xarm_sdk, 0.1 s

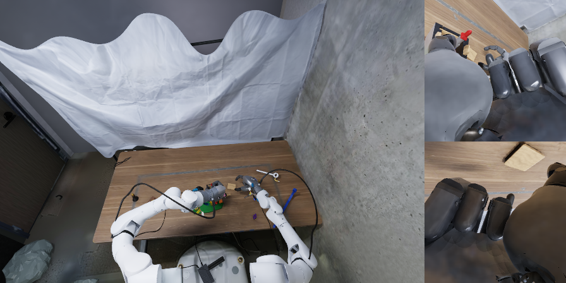R 591 -216 67, 14 47 -87, -97 24 -3, 60, tips -77 -131 221, -77 -205 222, -31 -144 124, -10 -148 121, 4 -149 111. L 483 -50 273, 88 8 -47, 6 -100 -5, 53, tips -58 130 228, -56 194 230, -23 143 133, -4 147 129, 11 154 118. Camera -90 -40 1311, 67 -1 -75, -6 -100 -3
right.set_servo_cartesian([591.3, -215.5, 66.8, -178.2, 29.3, -103.0])
right.set_gripper_position(538)
right.move_thumb(-77.1, -131.4, 220.9)
right.move_index(-77.3, -205.1, 222.1)
right.move_middle(-31.4, -143.9, 124.3)
right.move_ring(-9.9, -148.2, 121.3)
right.move_little(4.3, -149.5, 110.8)
left.set_servo_cartesian([482.7, -50.4, 272.7, -174.2, -61.9, -1.5])
left.set_gripper_position(481)
left.move_thumb(-57.7, 130.0, 228.4)
left.move_index(-55.5, 194.5, 229.6)
left.move_middle(-22.8, 143.2, 133.2)
left.move_ring(-3.5, 147.1, 129.3)
left.move_little(10.6, 154.4, 117.5)

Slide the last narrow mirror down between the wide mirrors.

right.set_servo_cartesian([596.0, -216.8, 61.4, -177.7, 29.1, -103.6])
right.set_gripper_position(536)
right.move_middle(-31.4, -144.0, 124.1)
right.move_ring(-9.9, -148.0, 121.6)
right.move_little(4.2, -149.7, 110.6)
left.set_servo_cartesian([482.7, -50.2, 272.6, -174.2, -61.9, -1.5])
left.set_gripper_position(504)
left.move_thumb(-57.6, 130.1, 228.3)
left.move_index(-55.4, 194.4, 229.5)
left.move_middle(-22.8, 143.3, 133.0)
left.move_little(10.5, 154.5, 117.4)
